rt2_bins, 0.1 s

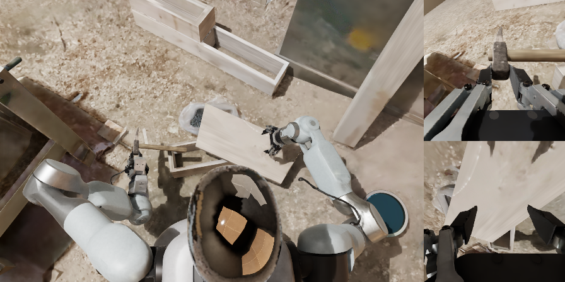R 464 -209 230, 18 32 -93, -98 -5 -21, 71. L 444 329 237, 88 17 -44, 1 -94 -35, 23. Camera 4 38 1552, 34 -2 -94, -4 -100 1

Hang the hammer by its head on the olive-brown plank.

0 128 128 128 128 128 128 61 126 138 132 134 118 123 255
